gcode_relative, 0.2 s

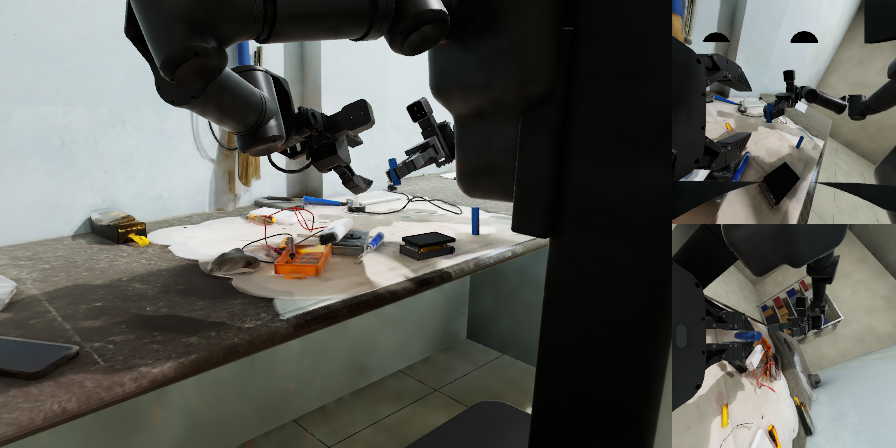R 298 -75 142, -25 95 -20, 90 14 -42, 18. L 284 38 176, 32 -88 -34, -50 15 -85, 82. Camera -558 824 351, 74 -63 -25, -65 -76 0

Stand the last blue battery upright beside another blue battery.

T1 G91 G1 X-4.8 Y-16.4 Z-4.3 A-0.8 B-1.5 C-1.0 S0.0
T2 G91 G1 X-3.2 Y8.8 Z3.2
